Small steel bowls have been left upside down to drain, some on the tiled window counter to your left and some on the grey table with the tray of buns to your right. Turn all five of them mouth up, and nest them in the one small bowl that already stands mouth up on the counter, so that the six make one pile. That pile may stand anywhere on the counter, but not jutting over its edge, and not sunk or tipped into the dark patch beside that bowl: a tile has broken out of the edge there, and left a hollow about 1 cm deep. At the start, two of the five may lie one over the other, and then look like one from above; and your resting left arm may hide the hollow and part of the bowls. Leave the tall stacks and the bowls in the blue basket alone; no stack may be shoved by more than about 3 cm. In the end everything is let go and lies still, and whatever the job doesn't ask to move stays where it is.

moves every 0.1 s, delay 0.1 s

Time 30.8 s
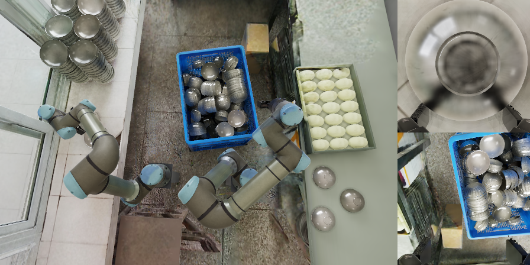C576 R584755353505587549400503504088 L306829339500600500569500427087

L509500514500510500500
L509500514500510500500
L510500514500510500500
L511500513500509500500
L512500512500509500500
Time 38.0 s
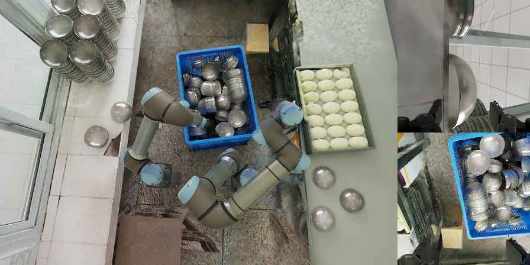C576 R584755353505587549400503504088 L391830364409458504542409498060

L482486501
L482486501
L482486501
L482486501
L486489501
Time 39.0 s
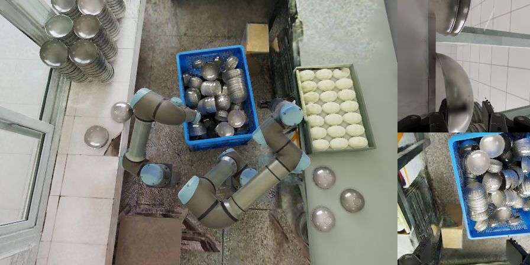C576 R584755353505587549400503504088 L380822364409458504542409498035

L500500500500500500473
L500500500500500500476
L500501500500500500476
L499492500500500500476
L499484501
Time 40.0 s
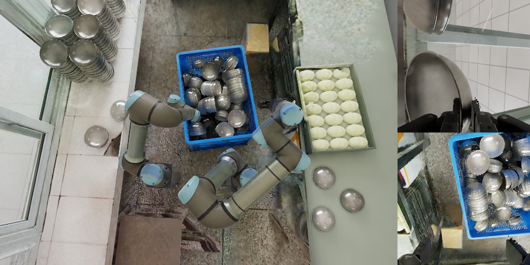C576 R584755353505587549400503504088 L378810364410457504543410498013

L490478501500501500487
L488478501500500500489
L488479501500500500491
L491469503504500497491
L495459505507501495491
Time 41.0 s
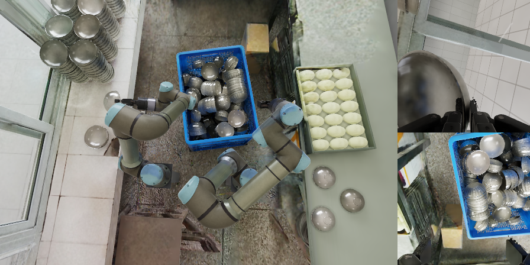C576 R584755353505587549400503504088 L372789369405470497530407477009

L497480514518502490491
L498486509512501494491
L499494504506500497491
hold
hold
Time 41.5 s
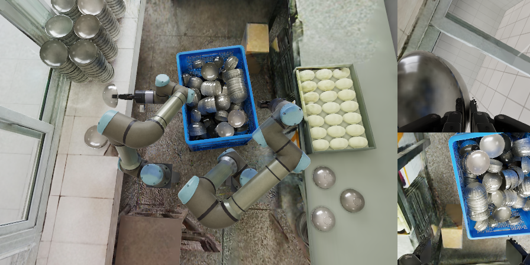C576 R584755353505587549400503504088 L371783373402481494519411459009

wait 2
L498500498502500500491
L494500491508498499491
L487500480518495498491
L480501468528491496491
L475503459536488496491
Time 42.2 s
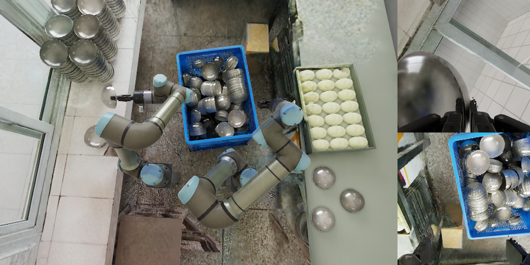C576 R584755353505587549400503504088 L368783369402484488520417448009

L473505452543485496491
L473509447550482497491
L475513445555479498491
L479517445558476500491
L483519449559473501491
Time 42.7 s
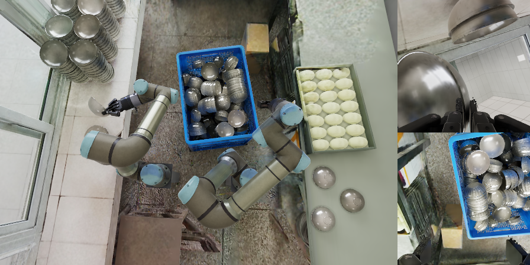C576 R584755353505587549400503504088 L357786347409509459536471412009

L487521454560470502491
L490522461560468502491
L494520469558467503491
L496517477555467503491
L497513485551467503491
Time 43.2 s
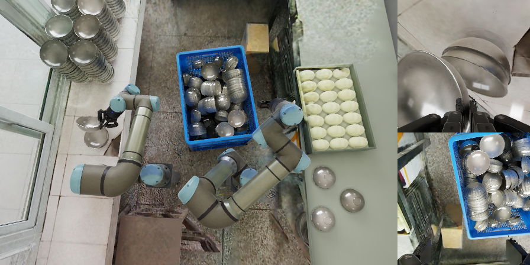C576 R584755353505587549400503504088 L352795329432552449573545449009

L498509491547469502491
L498504495542472501491
L499500498536475501491
L498498500529479500491
L499498501522484500491
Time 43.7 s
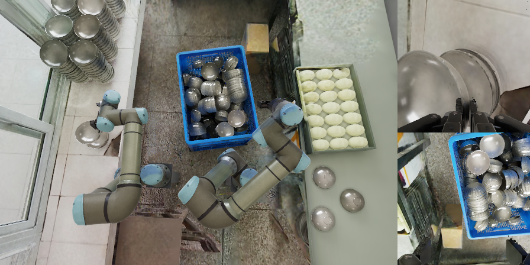C576 R584755353505587549400503504088 L351798325449580468578558522009

L499498500513491500491
L500500500506496500491
hold
hold
hold
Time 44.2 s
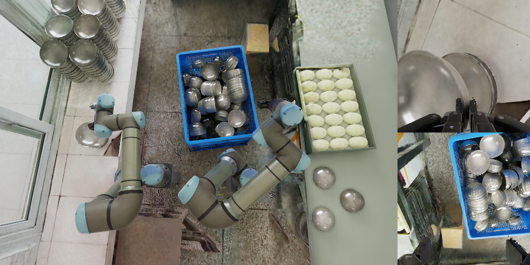C576 R584755353505587549400503504088 L351797326452585476574553540009

hold
L500511501
L501532502500499500491
L502541502500498500491
L502528501
L501508501
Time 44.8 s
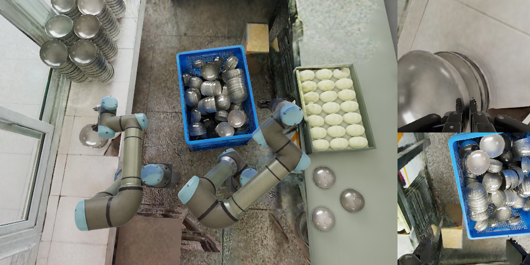C576 R584755353505587549400503504088 L351808326453585475574553542009

hold
hold
hold
L501498501500500500536
L502496502500500500536
L504491502500500500536
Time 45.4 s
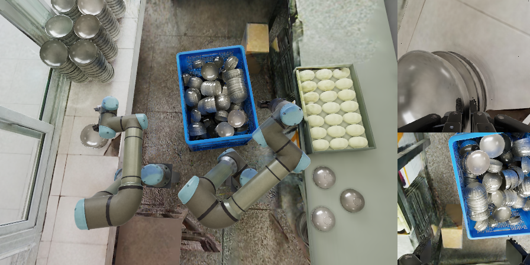C576 R584755353505587549400503504088 L352807326453585475574553542021

L505487503500500500524
L507480504500500500511
L509476505
L510461505500500500540
L509451504500500500540
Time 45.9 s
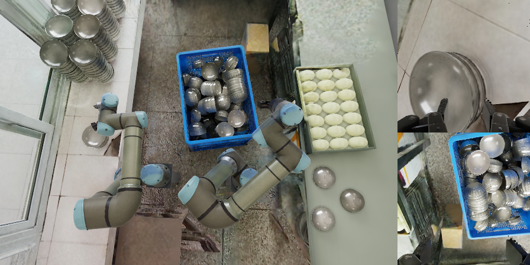C576 R584755353505587549400503504088 L355798328453585475574553541046

L505463503500500500540
L502485501500500500528
L500500500500500500516
hold
hold
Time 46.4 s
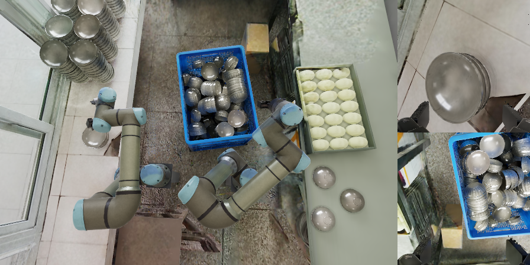C576 R584755353505587549400503504088 L356789329453585475574553541087

hold
L497497499501499500500
L488489497503495500500
L474475493506489501500
L459461488509483501500
L447449479511479502500
L438440468512476503500
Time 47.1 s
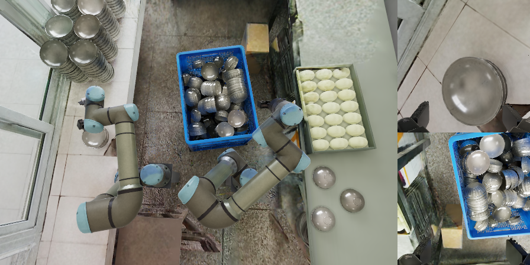C576 R584755353505587549400503504088 L346779326456586475566550556087

L432434456513473505500
L430430444514471507500
L432428432513471508500
L439428423512472509500
L447432419511474509500
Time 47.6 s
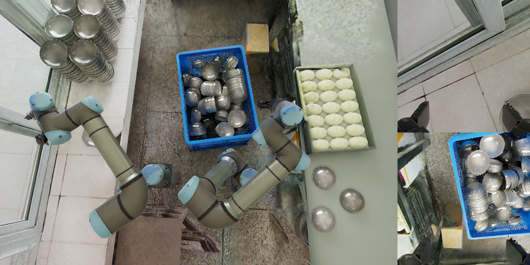C576 R584755353505587549400503504088 L316749303458587475531539587087

L459439420509476509500
L470449428507480508500
L480460442505484507500
L489476462503490504500
L495489484501496502500
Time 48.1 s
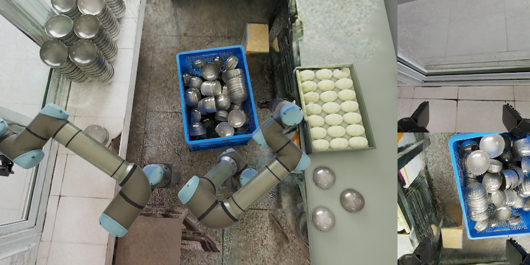C576 R584755353505587549400503504088 L301724269455585472495529595087

L499498496
hold
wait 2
R512490499502504503500
R524480497504508506500
R534471495506511508500
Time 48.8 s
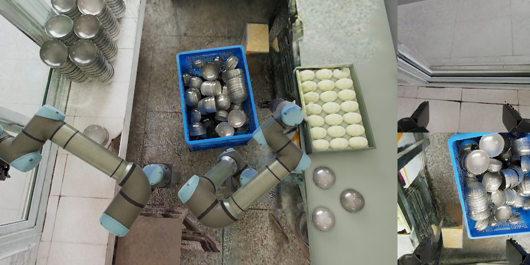C576 R586753353504587550400501507088 L300723268455585471494530595087

R534471495507511508500
R534470494508511508500
R534470493508512507500
R521481495505507505500
R509492498502503502500
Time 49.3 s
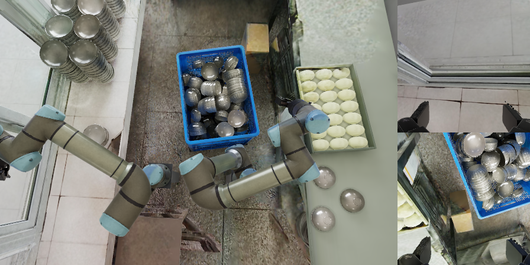C576 R601740351504581559404487523088 L300723268455585471494530595087

hold
hold
R511502498499502500500
R541510493497508501500
R584523481493516502500
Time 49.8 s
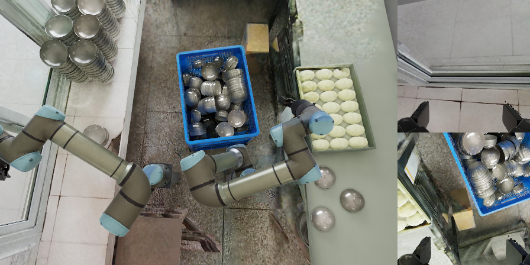C576 R604740350504581559404486526088 L300723268455585471494530595087

R625539463489523504500
R592530469492517504500
R606540449491520505500
R624555420489526506500
R612551426490523506500
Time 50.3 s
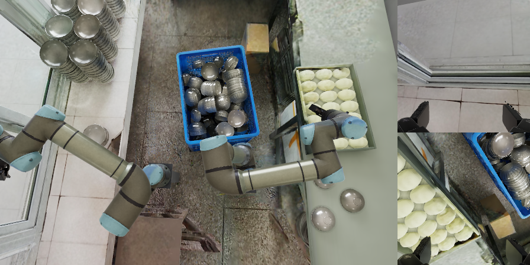C576 R649754334515588545417487554088 L300723268455585471494530595087

R604560404490525507500
R602573373489529509500
R591568384490526508500
R569572372490525509500
R552581354490526510500
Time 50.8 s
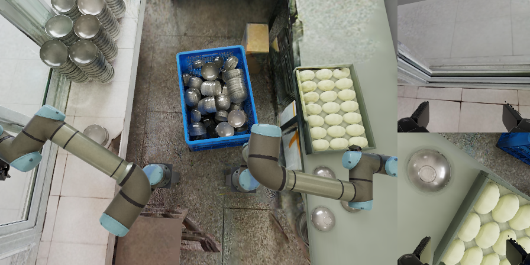C576 R696784287517596522447490584088 L300723268455585471494530595087

R544574367492524510500
R520572375493522509500
R505572375494522509500
R503566388494519509500
R492554411496515508500
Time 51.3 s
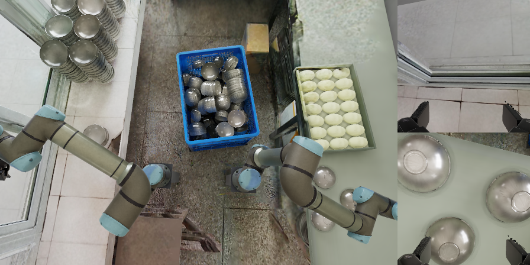C576 R710818227507600505483497598088 L300723268455585471494530595087

R488545429497512506500
R485546427497513506500
R492521468499506502500
R498505492
hold
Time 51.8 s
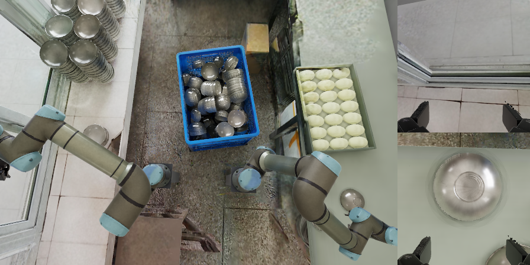C576 R706834201500600500499500600088 L300723268455585471494530595087

hold
hold
R502518499
R504557499500501500500
R502593502
R499587505500502501500
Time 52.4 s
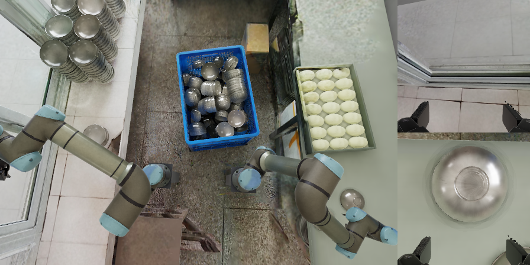C576 R707846200501600500499500600088 L300723268455585471494530595087

R498548504
R500514502
R500501500
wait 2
R494501501
R488501501
R483500500
